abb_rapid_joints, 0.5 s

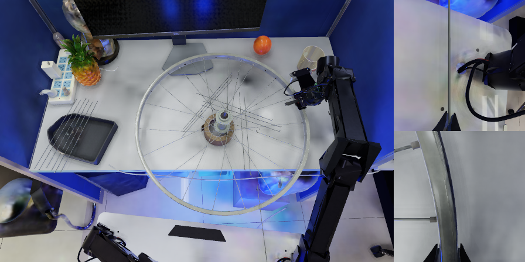R joints -4 133 122 -62 -9 -27, 523 -311 62, 26 12 -96, 42 -91 -1, 13. L joints -110 137 123 -69 -37 -120, -59 -197 90, 51 -30 -81, 13 -90 42, 1. Camera 12 -14 886, 40 7 -91, 11 -99 -2
T_ROB_R: MoveAbsJ [-3.9,133.2,122.1,-61.9,-9.2,-27.4], vmax, fine, tool0;
T_ROB_R: g_MoveTo 12.6;
T_ROB_L: MoveAbsJ [-110.2,136.6,123.3,-69.4,-37.3,-120.4], vmax, fine, tool0;
T_ROB_L: g_MoveTo 0.9;

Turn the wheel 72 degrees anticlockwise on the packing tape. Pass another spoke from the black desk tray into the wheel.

T_ROB_R: g_MoveTo 0.0;
T_ROB_L: MoveAbsJ [-103.0,132.4,118.6,-68.2,-34.6,-110.6], vmax, fine, tool0;
T_ROB_L: g_MoveTo 0.0;
